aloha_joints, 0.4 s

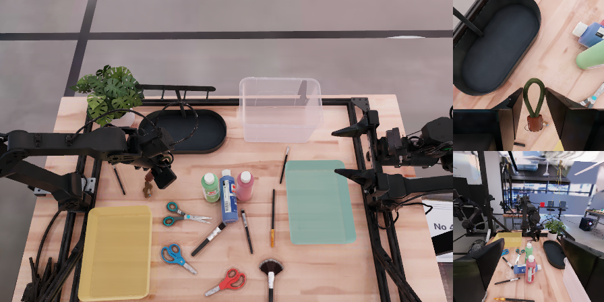R joints -1 22 44 -24 1 -2, 8 -239 365, 4 100 -4, 100 -4 4, 80. L joints 15 77 50 -43 -12 -19, 98 191 108, 27 -28 -92, -81 -58 -6, 32. Camera -294 -9 1023, 42 1 -91, 0 -100 -1
[0.265, 1.346, 0.865, -0.755, -0.202, -0.324, 0.40, -0.015, 0.386, 0.770, -0.422, 0.015, -0.039, 1.00]

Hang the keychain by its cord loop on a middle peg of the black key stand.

[0.130, 0.920, 0.607, -0.492, -0.407, -0.280, 0.00, -0.015, 0.386, 0.770, -0.422, 0.015, -0.039, 1.00]
